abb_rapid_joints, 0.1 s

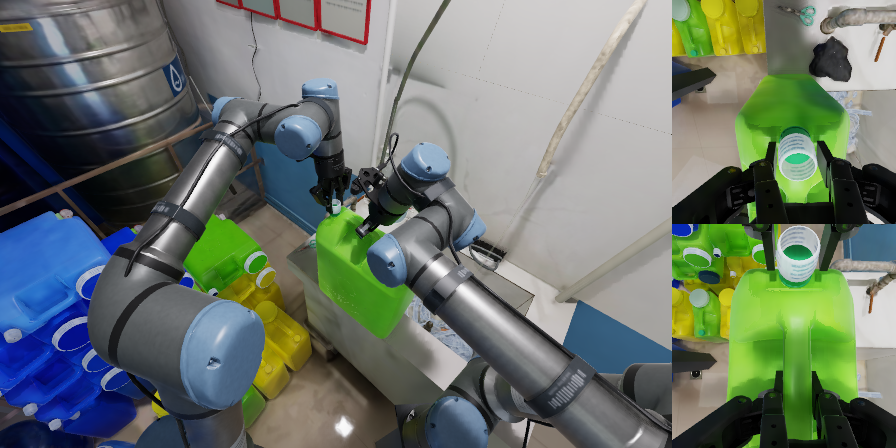R joints -54 -71 -108 -69 93 -9, 427 -146 362, 27 26 -93, 70 -72 0, 23. L joints -111 -109 -57 -107 83 -66, 504 -69 389, -9 -10 -99, 70 -71 0, 38. Camera -56 -39 939, 66 -4 -75, -5 -100 1
T_ROB_R: MoveAbsJ [-54.3,-70.7,-108.4,-69.1,93.5,-9.0], vmax, fine, tool0;
T_ROB_R: g_MoveTo 23.3;
T_ROB_L: MoveAbsJ [-111.1,-109.2,-57.0,-107.0,83.2,-66.3], vmax, fine, tool0;
T_ROB_L: g_MoveTo 37.9;

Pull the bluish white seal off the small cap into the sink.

T_ROB_R: MoveAbsJ [-54.3,-70.7,-108.6,-69.1,93.4,-9.0], vmax, fine, tool0;
T_ROB_R: g_MoveTo 0.0;
T_ROB_L: MoveAbsJ [-111.2,-110.3,-52.1,-110.9,83.1,-66.4], vmax, fine, tool0;
T_ROB_L: g_MoveTo 0.0;
